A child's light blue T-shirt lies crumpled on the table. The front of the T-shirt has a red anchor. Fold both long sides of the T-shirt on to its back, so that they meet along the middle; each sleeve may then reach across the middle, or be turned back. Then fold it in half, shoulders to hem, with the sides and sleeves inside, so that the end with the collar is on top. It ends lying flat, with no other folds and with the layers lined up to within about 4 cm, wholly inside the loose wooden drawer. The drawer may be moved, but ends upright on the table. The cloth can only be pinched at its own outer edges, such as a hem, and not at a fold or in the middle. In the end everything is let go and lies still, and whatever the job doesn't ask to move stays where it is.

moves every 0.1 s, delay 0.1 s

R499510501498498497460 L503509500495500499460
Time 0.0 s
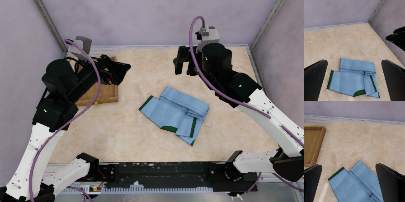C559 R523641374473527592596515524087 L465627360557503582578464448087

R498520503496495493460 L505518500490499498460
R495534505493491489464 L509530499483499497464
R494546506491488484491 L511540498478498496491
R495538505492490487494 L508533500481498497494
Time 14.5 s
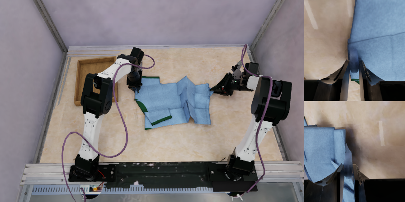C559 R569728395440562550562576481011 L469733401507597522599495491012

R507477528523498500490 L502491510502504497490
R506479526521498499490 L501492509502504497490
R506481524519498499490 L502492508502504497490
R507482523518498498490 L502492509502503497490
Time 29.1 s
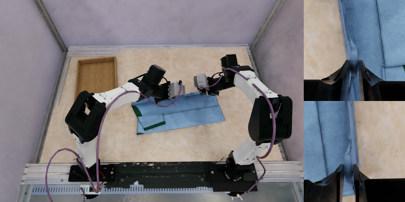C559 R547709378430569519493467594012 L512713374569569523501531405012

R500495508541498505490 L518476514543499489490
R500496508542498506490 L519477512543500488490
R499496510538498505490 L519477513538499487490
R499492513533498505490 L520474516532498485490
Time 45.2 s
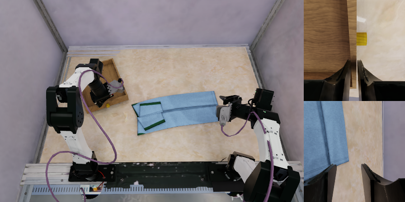C559 R565698360432546556503425566039 L427724373514599500539494408008

L530480489505464503493
L527482491506463503493
L524482493506463504493
L520482496506462504493
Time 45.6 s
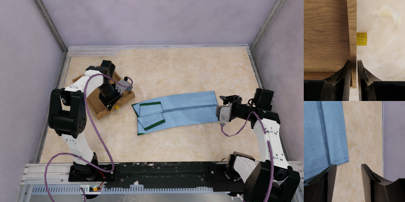C559 R565698360432546556503425566039 L439723368514599502561493421008

L518483499506462504493
L516483500506463504493
L515483501506463505493
L513484501506464505493
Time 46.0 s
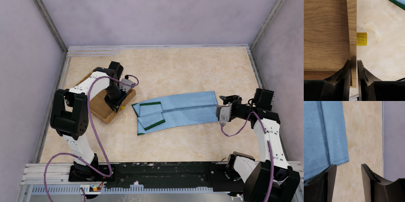C559 R565698360432546556503425566039 L447723365511599504581493442008

L511484502507464505493
L503486504507464505493
L496488505507465505493
L489490505507466505493
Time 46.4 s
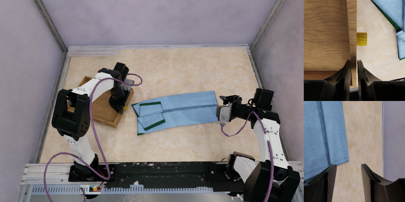C559 R565698360432546556503425566039 L452723363508600505595494468008

L486491504507467506493
L485494503507470505493
L484497503507474505493
L486495504507480504493
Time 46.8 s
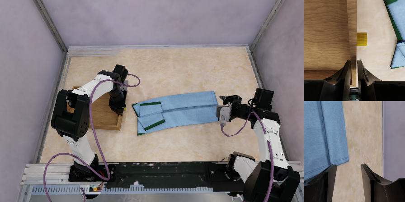C559 R565698360432546556503425566039 L451726362504600506600496492008

L489495505507485504493
L491495506506489503493
L492496505506490502493
L493496506506491502493
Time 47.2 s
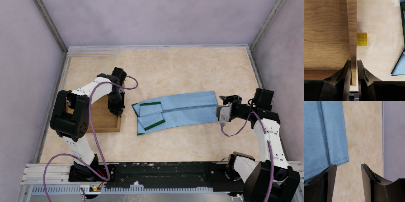C559 R565698360432546556503425566039 L449728361501600507600499501008

L494495506506491501493
L494498505505492501493
L494501505504492501493
L494502505504492501493
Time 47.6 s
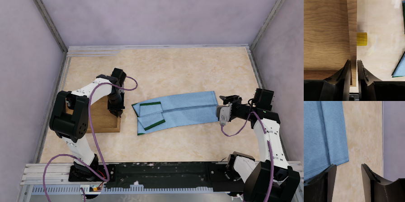C559 R565698360432546556503425566039 L448729361501600509600499502008

L494502505504492502493
L494502505503492502493
L494502505503492502493
L494502505503492502493
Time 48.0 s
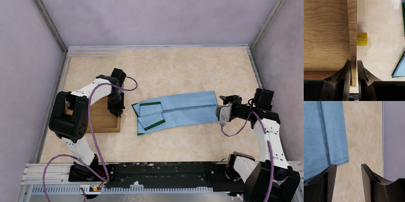C559 R565698360432546556503425566039 L448729361501600509600499502008

L494502505503492502493
L494502505503492502493
L494502505503492502493
L494502505503492502493
L494502505503492502493
L494502505503492502493
L494502505503492502493
L494502505503492502493
L494502505503492502493
L494502505503492502523
L494502505503492502523
L494502505503492502520
L496497507503496502500
L499496506503499501500
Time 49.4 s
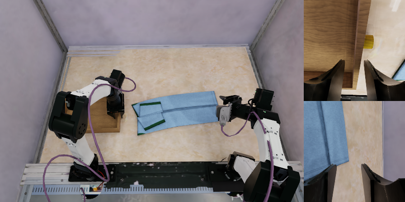C559 R565698360432546556503425566039 L447730361499600510600500509030

L500496504
L500496503
L501485502
L502473501502501500500
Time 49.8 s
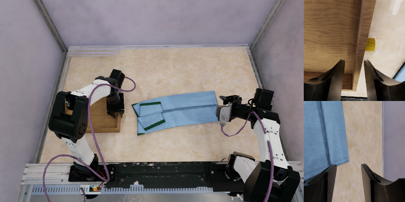C559 R565698360432546556503425566039 L447730362498599511599501510030

L508465503506498500500
L513460504510496499500
L519468505515492499500
L525478507518489499500
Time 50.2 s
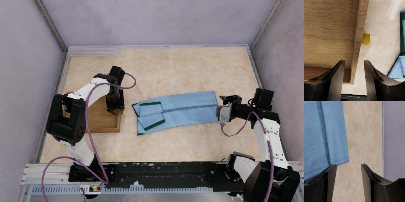C559 R565698360432546556503425566039 L448724364498598517599500513030

L527488509520486499500
L527495511521484498500
L526498513521483496500
L524495516522483494500
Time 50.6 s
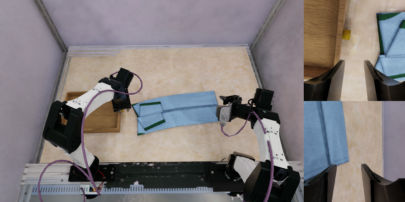C559 R565698360432546556503425566039 L456721365495594533597497523030

L518493515519486494500
L516492514517488494500
L514492513515490494500
L514493511514491494500
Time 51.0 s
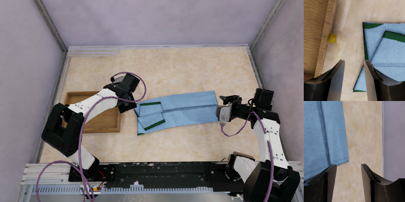C559 R565698360432546556503425566039 L462721367494589546594489534030

L512494509513492495500
L510493508511494496500
L509493508510495496500
L509493507510495496500
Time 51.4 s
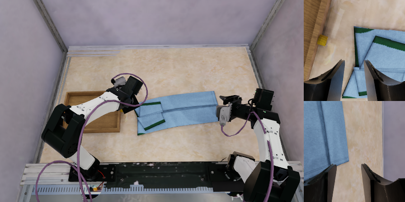C559 R565698360432546556503425566039 L465721369493584553591483539030

L510494506510495496500
L508494504508496497500
L505493504507497498500
L502493503505498498500
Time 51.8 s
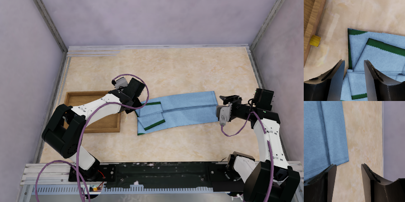C559 R565698360432546556503425566039 L467721370493581558588478542030

L501494502504499499500
L501495500503500499500
L501495500503501500500
L501496500
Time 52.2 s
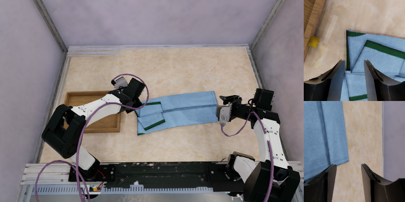C559 R565698360432546556503425566039 L467720371493580559587477543030

L502497500
hold
hold
hold
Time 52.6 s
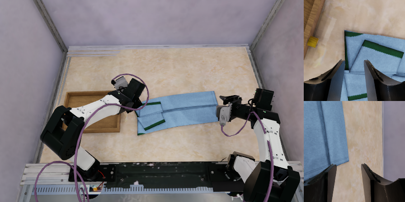C559 R565698360432546556503425566039 L468719371493579561587475542030

hold
L499507501
L498514501
L497522502
L497525504
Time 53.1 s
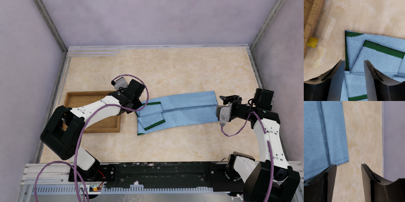C559 R565698360432546556503425566039 L467720371494579561587475542030

L498525505
L500520505
L499517505
L499515505
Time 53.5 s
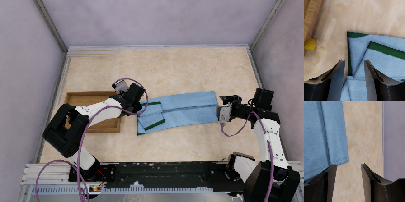C559 R565698360432546556503425566039 L467726371494578562588475541030

L497517505
L497519503
L497519502
L498518501
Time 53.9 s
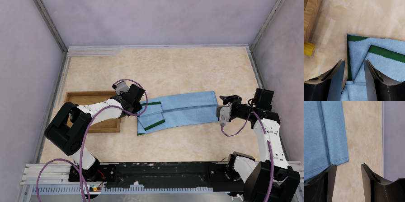C559 R565698360432546556503425566039 L467728372494578562588474541030

L498516501
L498513501
L498510501
L498509501
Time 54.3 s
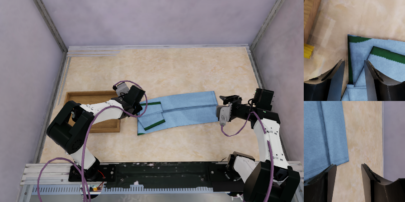C559 R565698360432546556503425566039 L467730372494578563588474541030

L497509500497500501500
L498509499497500501470
L500505499498501500470
L502502499499501499481
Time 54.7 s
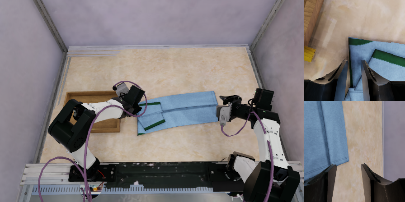C559 R565698360432546556503425566039 L466732373493578562588475541017

L500502498498501500487
L500502498498500500487
L500502498499500500487
L500502498
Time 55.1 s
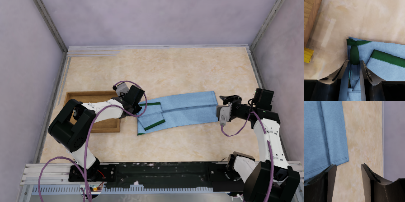C559 R565698360432546556503425566039 L467732373494578562588475541014

L500502498
L500502498
L500502498
L499501498
L500501498
L500502498
L500501498
L499501498
L499501499
L499501499
L499501499
L499501498
L498488503499503504490
L496475507498505507490
L495454515498509512490
L494434524499512515490
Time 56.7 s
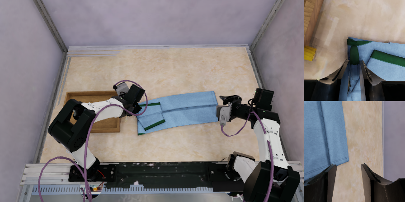C559 R565698360432546556503425566039 L466731372492580559589480540014

L492420529501514517490
L487417526501514520490
L475421516500511524490
L466425509500508528490
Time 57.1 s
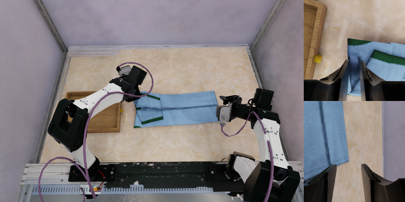C559 R565698360432546556503425566039 L467710380490580560596491528013

L456427503500504531490
L450427500500502533490
L445426499501500532490
L442426499501499532490
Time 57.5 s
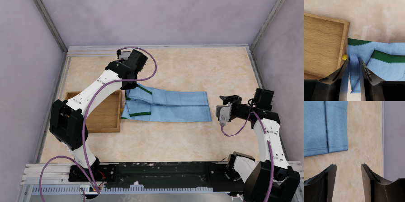C559 R565698360432546556503425566039 L460691382476577560597514521013

L453445498502498524490
L448450498502499522490
L442453498502499521490
L432445500504499520490
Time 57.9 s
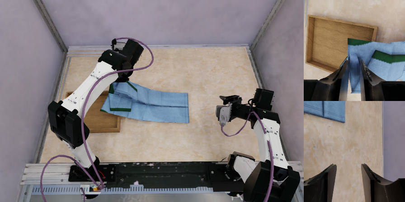C559 R565698360432546556503425566039 L447679382461572557592535519013

L447447502508499515490
L446442500509500514490
L449444499510501513490
L445447500510501512490
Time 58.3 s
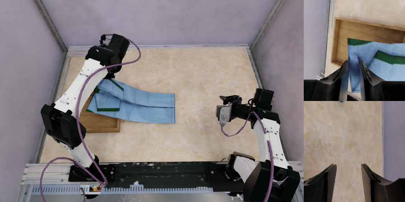C559 R565698360432546556503425566039 L432672382451568554586548517013

L443450500511500512490
L445457501511500511490
L447467502510501511490
L447473504510501511490
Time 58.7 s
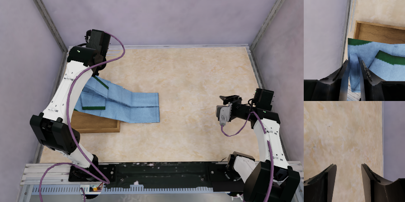C559 R565698360432546556503425566039 L417665381446563555582555517013

L463475505510501508490
L465474507511502507490
L464473508512503507490
L456477506512502508490
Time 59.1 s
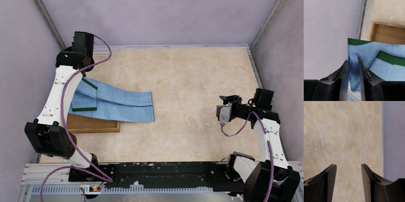C559 R565698360432546556503425566039 L404665381441560554577562516013

L464475505512501507490
L468477507513502507490
L472481509513503507490
L470485508512503507490
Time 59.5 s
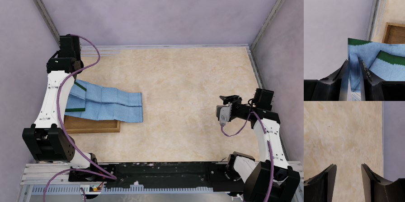C559 R565698360432546556503425566039 L393667380438558554574565515013

L469483507512502508490
L478476509514502507490
L484475509514502507490
L486473508515501506490
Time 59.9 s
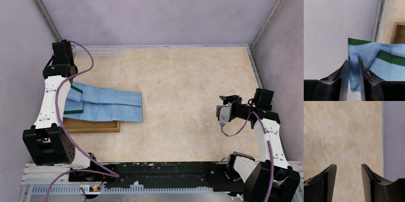C559 R565698360432546556503425566039 L385672380437556554572568513013

L486474506514501506490
L486475505514500505490
L487475505513500505490
L488474505514500505490
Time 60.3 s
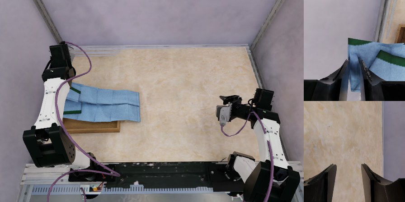C559 R565698360432546556503425566039 L382674381437555555571569512013

L488474505513500505490
L489474504513500505490
L491471504513500505490
L493470504513499505490
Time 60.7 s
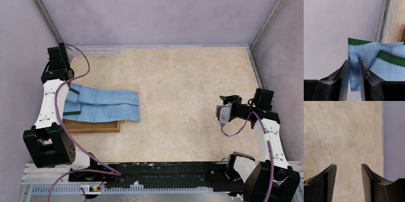C559 R565698360432546556503425566039 L380675381437554555570570512013

L495469504513499505490
L495469504513499504490
L495470503513499504490
L495470503513499504490
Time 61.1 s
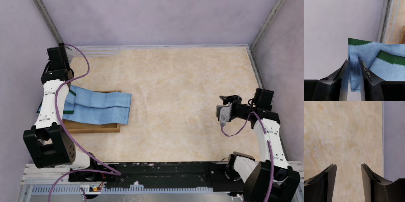C559 R565698360432546556503425566039 L379675382437553556570570512013

L496473502512499504490
L496480502509499503490
L497490503505499502490
L498499502
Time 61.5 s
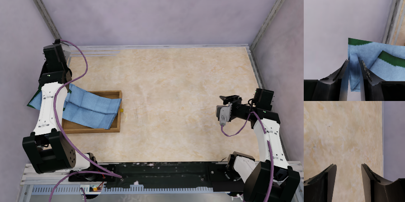C559 R565698360432546556503425566039 L379667382435545562568571520013

L499503501
L499505500
L500505500
L500504500
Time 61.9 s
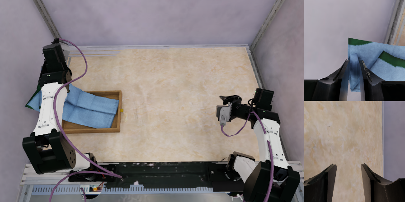C559 R565698360432546556503425566039 L378667382434543562567571522013

L500504501
L500503501
L500503501
L500503501
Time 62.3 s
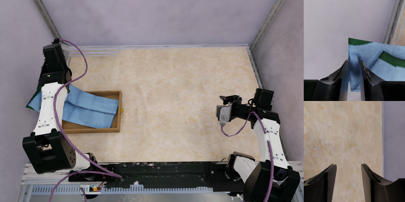C559 R565698360432546556503425566039 L378667382434544561567571522013

hold
hold
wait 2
L504495496499497499490
L507490493500494499490
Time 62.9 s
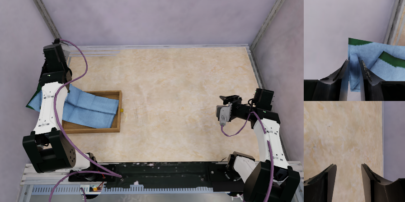C559 R565698360432546556503425566039 L378668382434544561567571521013

L513482489500490499490
L518472487502487500490
L522467484502484500490
L522469480502482500490
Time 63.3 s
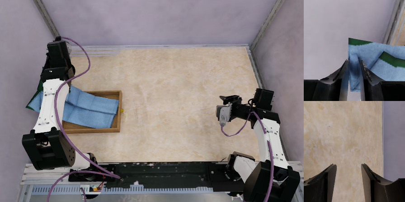C559 R565698360432546556503425566039 L381664381430545556565572525013

L518477479501483499490
L515483478500485499490
L508490481499489500490
L503493485499492500490
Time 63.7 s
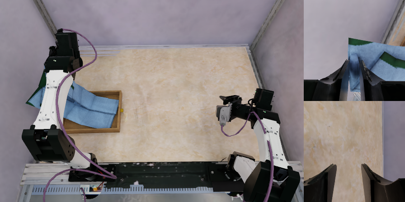C559 R565698360432546556503425566039 L388657378424544548562571533013

L501495489500495501490
L500495492501496500490
L501493495502497500490
L501493496
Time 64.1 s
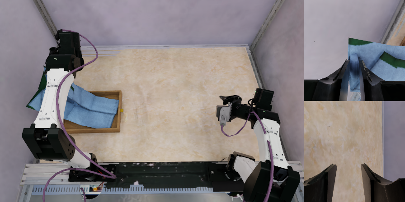C559 R565698360432546556503425566039 L388657376422545544561572535013

L501493497
L501496498
hold
hold
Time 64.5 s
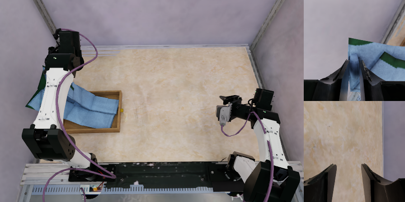C559 R565698360432546556503425566039 L388655375421544543560571537013

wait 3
L493501499500502501490
L487502497
L480504495500504500490
L478505493500505500490
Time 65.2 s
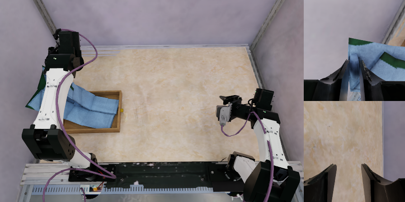C559 R565698360432546556503425566039 L387656375421544543559572536013

L480503495501506499490
L486502499502507499490
L491502503502507499490
L493504503501507499490
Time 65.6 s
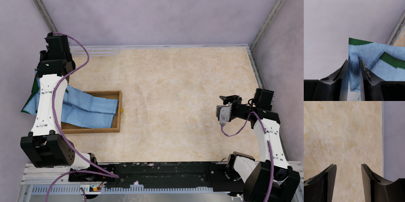C559 R565698360432546556503425566039 L380656372421544543560572536013

L493504503501506499490
L492504501501506499490
L491503500501506499490
L492503500502506499490
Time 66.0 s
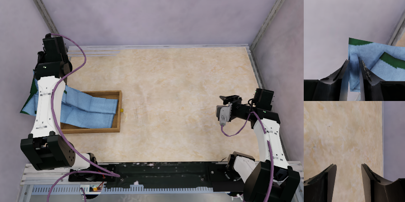C559 R565698360432546556503425566039 L378657372422545544561572534013

L495501501502505500490
L498501503502505500490
L500501504502504500490
L500502503502504499490
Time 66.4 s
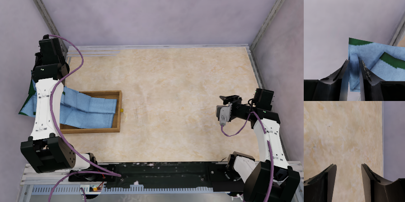C559 R565698360432546556503425566039 L376657371423545546561572533013

L500502503502503499490
L500502502502503499490
L500501502501503500490
hold
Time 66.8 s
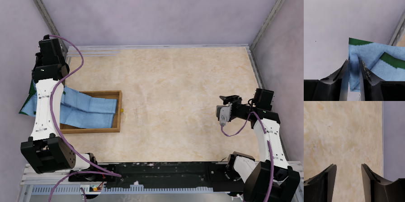C559 R565698360432546556503425566039 L376658372424545547562571532013

hold
hold
hold
hold
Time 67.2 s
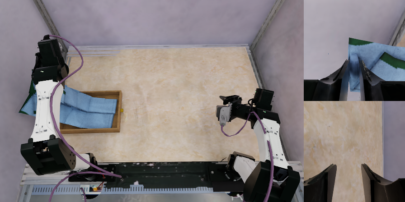C559 R565698360432546556503425566039 L376658372425544549563571532013

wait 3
L506511503500501501490
L513521507500503503490
L520531511499505504490
L525531515500506506490
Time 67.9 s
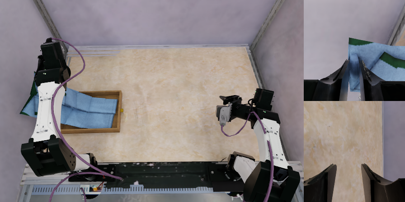C559 R565698360432546556503425566039 L378663372426545549563572529013

L524526517502505507490
L526521516504504507490
L529518515504503507490
L530515514504503507490
